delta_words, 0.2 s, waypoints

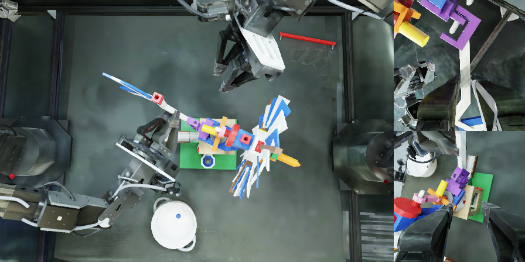R 37 419 132, -49 74 -46, -20 42 88, 32. L -57 469 75, 53 20 82, -74 58 34, 11. Camera 694, -2 100 9, 100 2 0

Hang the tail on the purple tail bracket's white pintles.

R right 0 open 1 L left 2 down 2 near 1 tipaway 0 close 11
